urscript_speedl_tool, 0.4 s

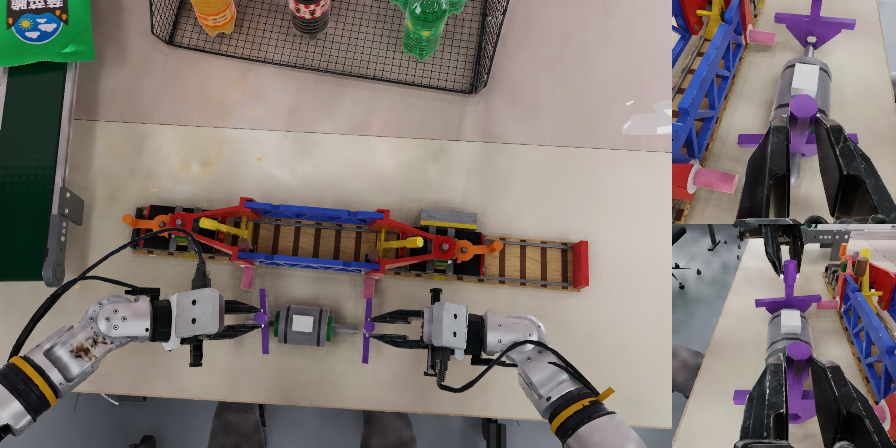R 51 752 69, -96 26 8, 8 0 100, 13. L -104 759 81, 87 49 8, 8 1 -100, 14. Camera 850, 0 97 26, 100 0 0

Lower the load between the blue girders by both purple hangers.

speedl(in_tool([0.003, -0.001, 0.014, 0.00, 0.00, 0.00]), a=5) # right
rq_move(255) # right
speedl(in_tool([0.000, 0.000, 0.000, 0.00, 0.00, 0.00]), a=5) # left
rq_move(255) # left
